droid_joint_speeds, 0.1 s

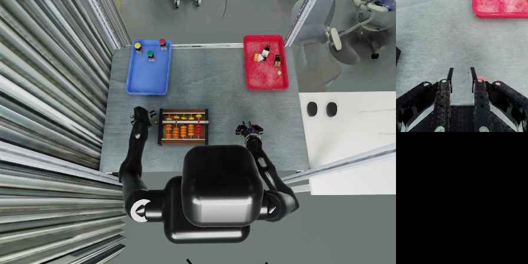R joints -1 -23 24 -117 70 31 58, 402 -217 115, 74 2 -68, 2 -100 -1, 29. L joints -25 19 -17 -81 -68 40 -81, 447 329 67, 30 17 -94, -49 87 0, 28. Camera 8 14 1247, 30 2 -96, 1 -100 -2

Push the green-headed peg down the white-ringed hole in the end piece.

[0.02, -0.06, -0.07, -0.01, -0.08, -0.04, -0.01, 0.67, 0.01, 0.00, 0.00, 0.00, 0.00, 0.00, 0.00, 0.68]
